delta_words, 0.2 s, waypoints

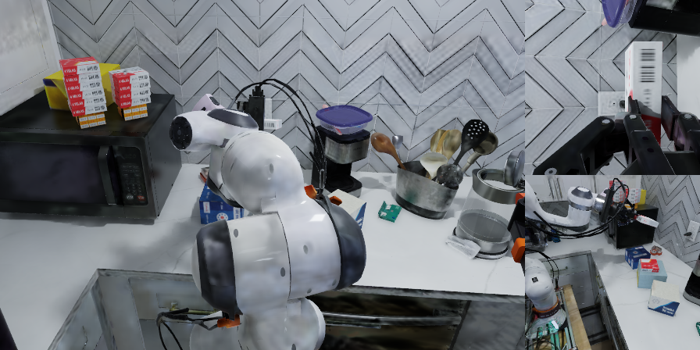R -16 455 1036, 45 31 84, -3 94 -33, 24. Camera 835, 0 51 86, 100 -1 0

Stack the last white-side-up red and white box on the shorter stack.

R left 78 up 51 away 31 tipnear 2 ccw 11 close 24
